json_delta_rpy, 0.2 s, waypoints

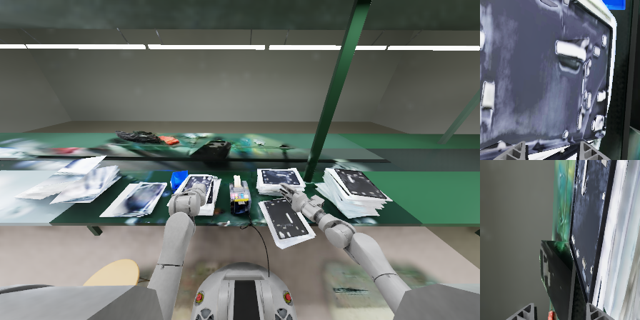R 483 -222 140, 91 40 -13, -12 -5 -99, 32. L 461 231 135, 82 9 -57, 57 7 82, 33. Base. Camera -119 25 672, 87 0 -50, 0 -100 0

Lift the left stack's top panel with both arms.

{"right": {"position": {"x": -6.6, "y": 32.3, "z": 5.9}, "rotation": {"roll": 0.1, "pitch": -0.2, "yaw": 1.1}, "grip": 0.28}, "left": {"position": {"x": -10.4, "y": 17.5, "z": 0.2}, "rotation": {"roll": 0.2, "pitch": -2.9, "yaw": -1.6}}, "base": {"forward": -0.1, "left": 0.0, "turn_left": 0.0}}
